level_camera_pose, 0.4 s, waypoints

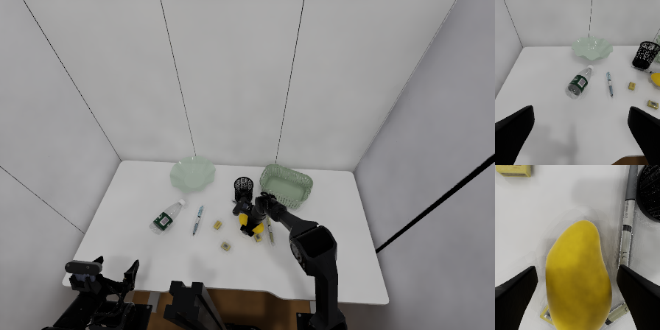R 31 930 442, -22 97 13, 49 -1 87, 88. L -354 713 212, 9 48 87, 100 -1 -10, 100. Camera 965, 1 78 63, 100 -2 0
R508733360478597513549499587088 L411678303509548587600499490100

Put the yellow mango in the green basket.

R508733360478597513549499587066
